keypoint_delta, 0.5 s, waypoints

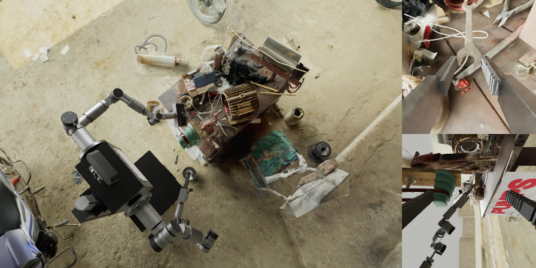R -76 1629 103, 25 0 97, 0 100 -1, 92. L -44 1659 536, 72 64 26, 13 24 -96, 31. Camera 1746, 0 97 23, 100 0 0

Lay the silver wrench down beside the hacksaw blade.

R500500500 L539512512488500530494518471
